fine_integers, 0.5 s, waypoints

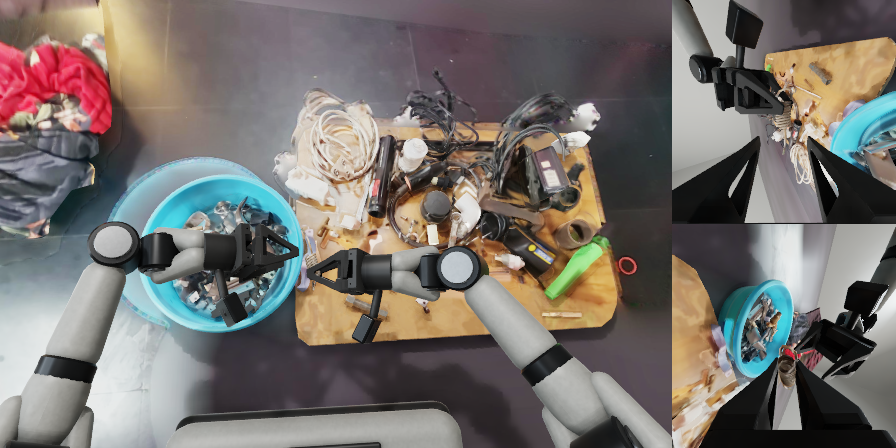R 418 -6 183, 10 90 -42, -7 43 90, 20. L 443 46 205, 3 -88 -47, -7 47 -88, 56. Camera 262 -2 891, 33 -5 -94, -4 -100 4
41798,-566,18349,-79,25500,16193,1970,44340,4599,20533,1154,-26852,16155,5616

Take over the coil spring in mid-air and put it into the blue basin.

42014,-493,18608,-159,25514,16206,0,44815,399,17731,1186,-26843,16092,5601
